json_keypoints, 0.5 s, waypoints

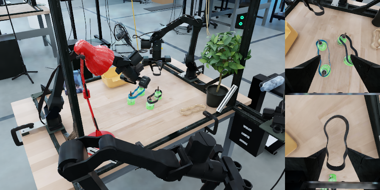R 141 -274 80, -1 0 -100, -52 -85 0, 55. L -33 -31 119, 11 -60 -80, -96 -26 6, 79. Camera -1011 598 784, 71 -46 -53, -55 -83 -1
{"right": {"points": [141.4, -274.2, 200.2, 160.1, -242.3, 80.1, 121.0, -306.1, 80.4]}, "left": {"points": [-46.4, 41.0, 213.9, -80.6, -43.5, 121.4, 15.0, -17.5, 115.6]}}

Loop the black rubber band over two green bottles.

{"right": {"points": [57.0, -186.5, 229.1, 54.7, -154.8, 109.0, 58.5, -218.8, 109.2]}, "left": {"points": [35.8, 131.5, 263.9, -8.6, 60.6, 164.5, 90.4, 72.7, 161.7]}}
